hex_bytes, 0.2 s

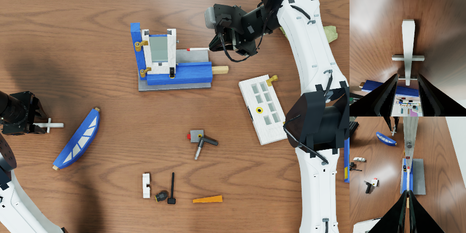R 94 739 445, -70 71 -4, -6 0 100, 4. L -345 883 303, 34 94 0, 0 0 100, 38. Camera 901, 0 94 34, 100 0 0

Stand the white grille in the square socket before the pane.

800800800800800800FFF8007FB80A7F87F07FFFFF
